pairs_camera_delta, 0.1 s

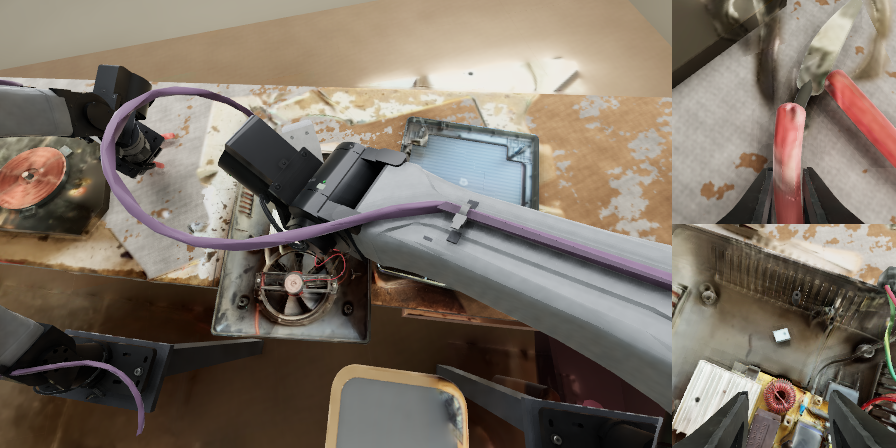R -42 -56 449, -12 -24 96, 95 -31 4, 41. L -431 -145 609, -43 1 90, 46 -86 24, 15. Camera 513, -7 -37 -93

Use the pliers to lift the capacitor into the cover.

R: position x=+0 y=+0 z=+0 grip=-1 | L: position x=+24 y=-31 z=-56 rotation rx=+2.5 ry=+2.6 rz=+4.0 grip=-15
